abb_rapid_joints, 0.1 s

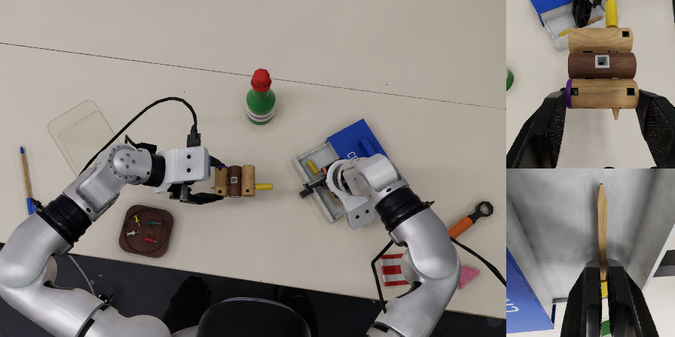R joints -83 -44 76 24 -92 -64 -5, 330 -93 20, 14 24 -96, -61 78 11, 4. L joints -64 80 -61 -9 -60 16 -51, 276 92 135, 11 -78 -62, -99 -14 -1, 50. Camera 88 7 970, 25 3 -97, 14 -99 0
T_ROB_R: MoveAbsJ [-82.6,-44.4,76.3,23.8,-92.2,-64.1,-5.5], vmax, fine, tool0;
T_ROB_R: g_MoveTo 4.4;
T_ROB_L: MoveAbsJ [-64.3,80.1,-61.3,-9.4,-59.7,15.6,-51.0], vmax, fine, tool0;
T_ROB_L: g_MoveTo 49.7;

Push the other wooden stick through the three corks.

T_ROB_R: MoveAbsJ [-82.9,-44.6,76.1,23.6,-91.6,-64.7,-5.1], vmax, fine, tool0;
T_ROB_R: g_MoveTo 0.0;
T_ROB_L: g_MoveTo 8.7;
